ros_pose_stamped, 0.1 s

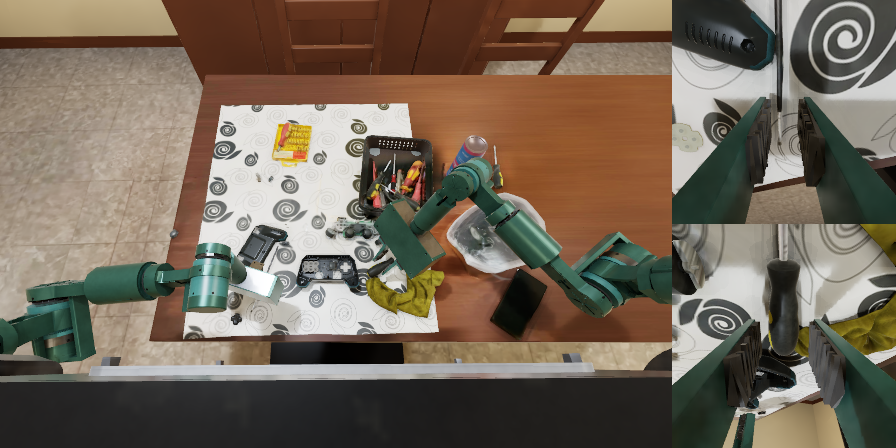R 290 -114 40, -20 33 -92, -87 -50 1, 32. L 222 191 35, 0 0 -100, -31 -95 0, 18. Base. Head 0 66. Camera 64 3 800, 40 0 -92, -1 -100 0
right_pose: {position: {x: 0.2900, y: -0.1144, z: 0.0398}, orientation: {x: -0.848, y: 0.493, z: 0.170, w: 0.094}}
right_gripper: {position: 0.0323}
left_pose: {position: {x: 0.2217, y: 0.1909, z: 0.0345}, orientation: {x: -0.988, y: 0.155, z: 0.001, w: 0.000}}
left_gripper: {position: 0.0184}
base: {forward: 0.0000, left: 0.0000, turn_left: 0.000}
head: {pan: -0.001, tilt: 1.150}

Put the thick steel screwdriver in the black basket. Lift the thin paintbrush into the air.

right_pose: {position: {x: 0.2906, y: -0.1138, z: 0.0317}, orientation: {x: -0.848, y: 0.493, z: 0.170, w: 0.096}}
right_gripper: {position: 0.0317}
left_pose: {position: {x: 0.2213, y: 0.1900, z: 0.0255}, orientation: {x: -0.988, y: 0.155, z: 0.001, w: -0.001}}
left_gripper: {position: 0.0185}
base: {forward: -0.0001, left: 0.0000, turn_left: 0.000}
